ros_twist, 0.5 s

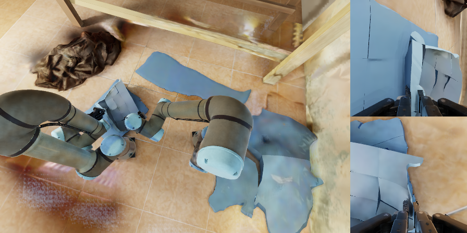R 138 206 85, 20 25 -95, -78 -54 -31, 9. L 269 397 61, 65 -48 -58, 49 -32 81, 12. Camera -113 -10 980, 30 -8 -95, -11 -99 5

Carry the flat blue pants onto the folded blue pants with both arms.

right_twist: {linear: {x: -0.003, y: 0.000, z: -0.011}, angular: {x: -0.05, y: -0.02, z: 0.01}}
right_gripper: {position: 0.000}
left_twist: {linear: {x: 0.000, y: 0.000, z: 0.001}, angular: {x: 0.02, y: -0.02, z: 0.00}}
left_gripper: {position: 0.000}
